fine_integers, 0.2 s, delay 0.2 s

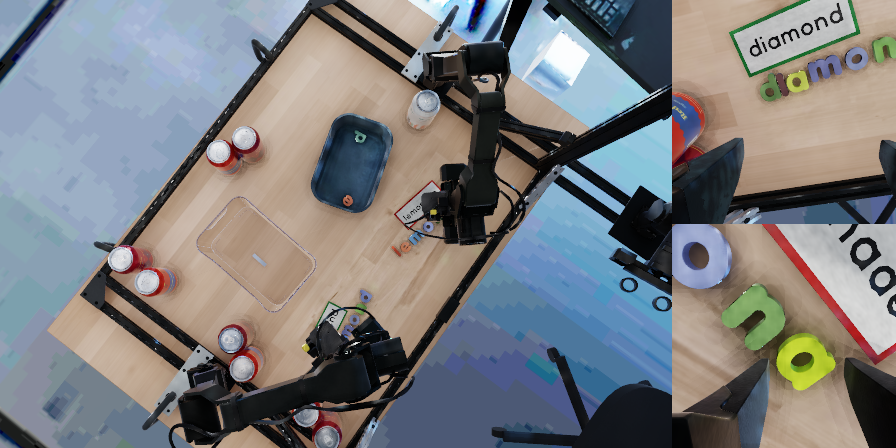R -221 -207 15, 1 0 -100, 62 -79 1, 35. L -204 214 173, 0 1 -100, -22 -98 -1, 65. Camera -89 99 1218, 6 -9 -99, -81 -59 1
-22132,-20710,1458,29639,10242,71,3513,-20385,21418,17302,-31101,3400,1,6524

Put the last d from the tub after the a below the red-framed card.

-17397,-20881,7456,28539,12854,101,3433,-20389,21412,17310,-31104,3397,3,6604
